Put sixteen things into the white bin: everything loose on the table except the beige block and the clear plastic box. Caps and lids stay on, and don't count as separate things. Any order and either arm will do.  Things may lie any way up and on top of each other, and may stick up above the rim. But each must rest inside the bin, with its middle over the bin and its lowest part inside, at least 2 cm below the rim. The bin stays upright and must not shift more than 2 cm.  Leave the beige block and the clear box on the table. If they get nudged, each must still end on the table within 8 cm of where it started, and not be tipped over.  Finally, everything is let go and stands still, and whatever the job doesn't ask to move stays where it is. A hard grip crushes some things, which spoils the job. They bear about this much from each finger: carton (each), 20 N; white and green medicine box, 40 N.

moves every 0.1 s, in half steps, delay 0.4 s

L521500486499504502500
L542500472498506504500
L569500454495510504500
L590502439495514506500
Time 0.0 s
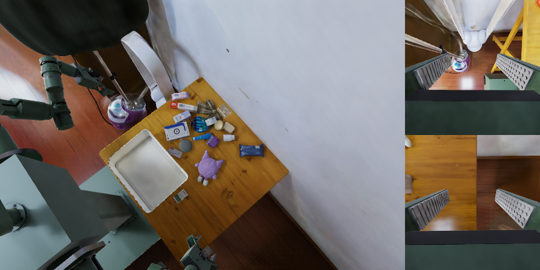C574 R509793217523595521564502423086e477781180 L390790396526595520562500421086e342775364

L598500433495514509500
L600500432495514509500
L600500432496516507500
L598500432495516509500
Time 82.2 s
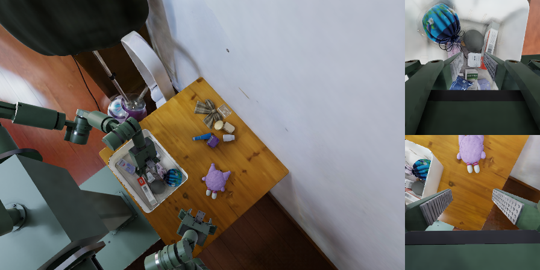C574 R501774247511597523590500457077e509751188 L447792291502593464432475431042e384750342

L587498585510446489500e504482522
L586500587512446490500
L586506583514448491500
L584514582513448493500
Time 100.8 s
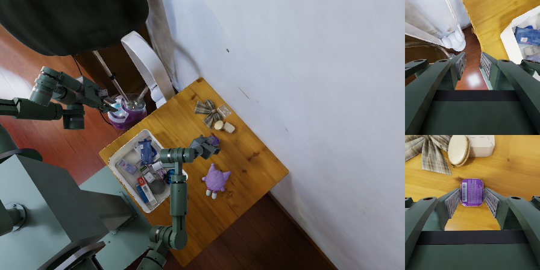C574 R517812332529588537579500439046e479751227 L405775364525597507525500403031e366762360

R500474500500500500505
R501462503
R501454503
R499462502
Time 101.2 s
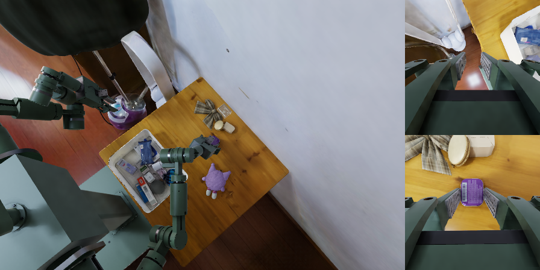C574 R517811332529589537579500439046e480750228 L405775364525597507525500403031e366762360

R500472500
R500486500
Re492506503
Re490506502
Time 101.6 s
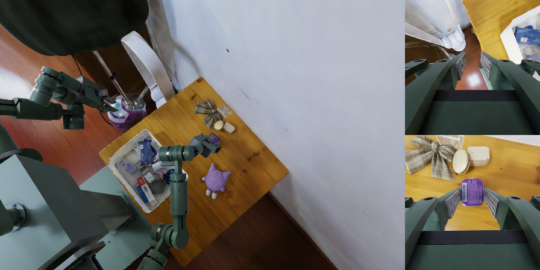C574 R517804332529589537579500438046e481748229 L405775364525597507525500403031e366762360

hold
hold
hold
hold
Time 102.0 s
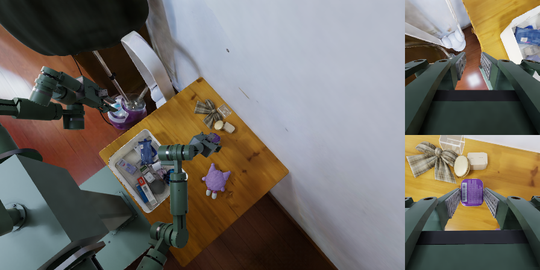C574 R517801332529588537579500438046e481747229 L405775364525597507525500403031e366762360

hold
R496476498
R492452494
R465436473496494503500
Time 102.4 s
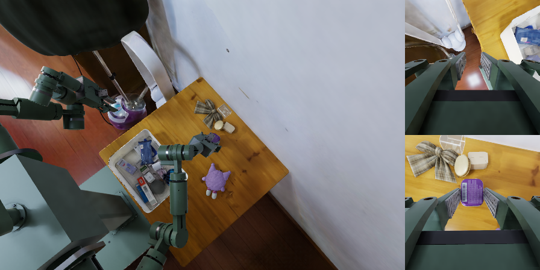C574 R517801332529588537579500439046e481747230 L405775364525597507525500403031e366762360

R440428451493490505500
R424448438493488505500
R412470430490486506500e472532497
R407484427490486506500e462536500
R403490427490486506500
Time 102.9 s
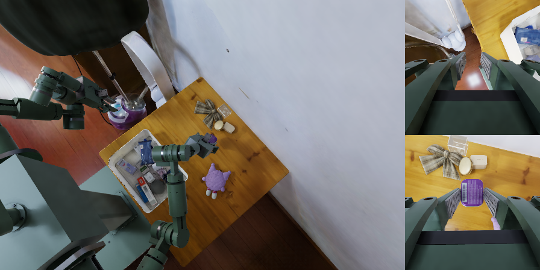C574 R511790327526590535581499441046e481746230 L405775364525597507525500403031e366762360

R406492424490488506500
R405490426490488506500
R405492426488486505500
R405494426488486505500
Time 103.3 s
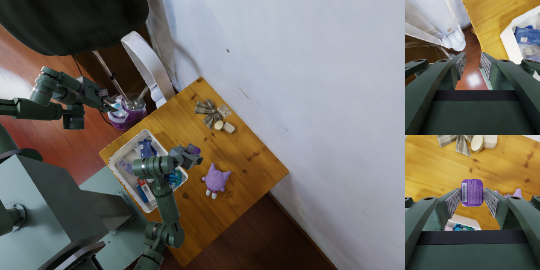C574 R492784310519594530587498450046e476751229 L405775364525597507525500403031e366762360

R407516427488486505500
R411536429488486505500
R435556448492492503500
R458570467495496502500e501542455
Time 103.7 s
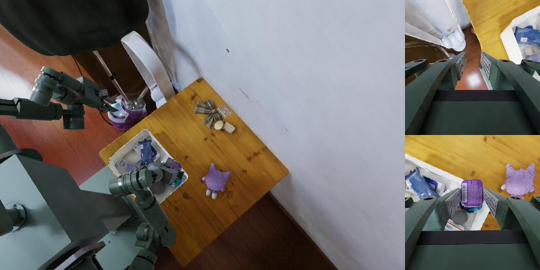C574 R471782293513597522591498459046e468757228 L405775364525597507525500403031e366762360

R479562480e517530459
R494548490
R498538495
R499530497
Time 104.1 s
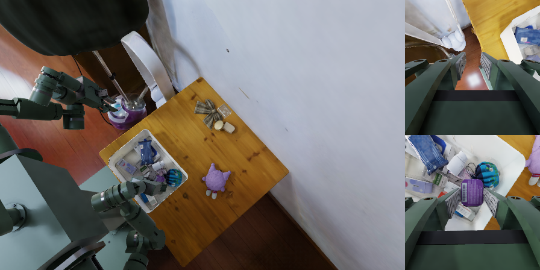C574 R453793279508598516595498468046e459765223 L405775364525597507525500403031e366762360

R499516497500498500515
R501502498500498500515
R500500500500500500512
hold
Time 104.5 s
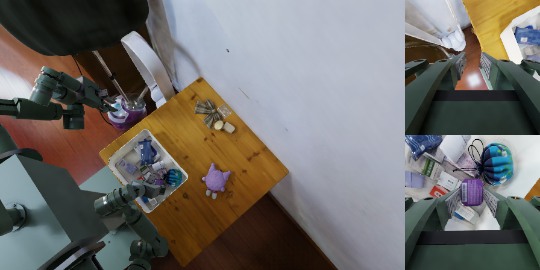C574 R452801278508599515595497468046e461770218 L405775364525597507525500403031e366762360

hold
hold
hold
R503474499
